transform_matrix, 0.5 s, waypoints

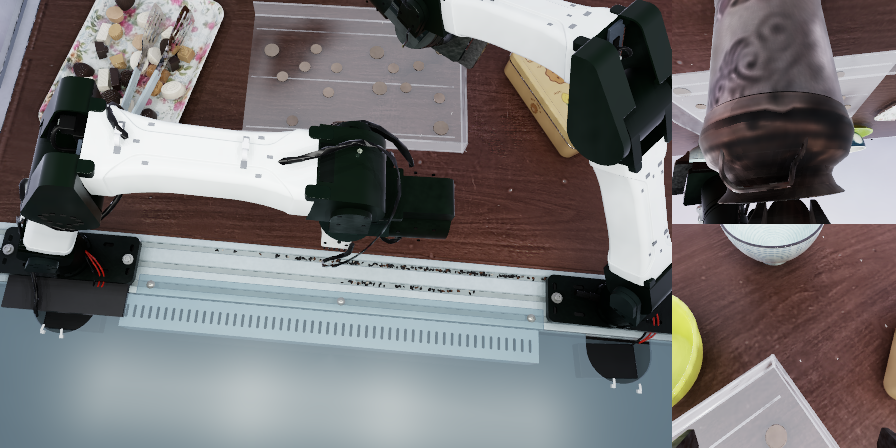R 407 -141 81, 59 -40 -70, -54 -84 2, 95. L 131 10 170, 68 5 -73, 1 100 7, 23. Camera -166 5 817, 30 1 -95, 9 -100 2
right matrix: 0.598 -0.542 0.591 0.407 -0.371 -0.840 -0.396 -0.141 0.711 0.018 -0.703 0.081; gripper: 0.095
left matrix: -0.735 0.007 0.678 0.131 0.054 0.997 0.048 0.010 -0.676 0.072 -0.733 0.170; gripper: 0.023

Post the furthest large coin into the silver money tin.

left matrix: -0.707 0.014 0.707 0.137 0.011 1.000 -0.009 0.005 -0.707 0.002 -0.707 0.192; gripper: 0.019
